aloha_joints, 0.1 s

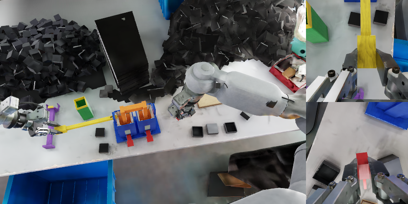R joints 11 40 -43 102 -8 -27 -86, 458 -159 115, 5 11 -99, 91 40 9, 16. L joints 123 46 -58 -62 -68 -20 72, 530 326 166, -4 -53 -85, -100 6 0, 24. Camera 119 69 941, 47 -15 -87, -30 -95 0
[2.152, 0.798, -1.018, -1.088, -1.192, -0.347, 1.250, 0.27, 0.184, 0.693, -0.754, 1.785, -0.139, -0.470, -1.504, 0.18]

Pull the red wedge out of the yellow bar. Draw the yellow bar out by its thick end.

[2.159, 0.733, -1.000, -1.001, -1.196, -0.365, 1.299, 0.12, 0.271, 0.783, -1.013, 1.793, -0.308, -0.526, -1.496, 0.00]
